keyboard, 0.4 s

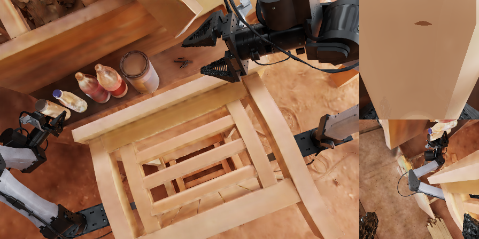R -4 455 247, -90 44 2, 41 85 -33, 79. L -556 893 275, 48 15 86, 88 -3 -48, 51. Camera 890, -9 97 25, 100 9 0

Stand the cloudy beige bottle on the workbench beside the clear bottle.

L> a3 f7 s3 k2 q2 l1 x14
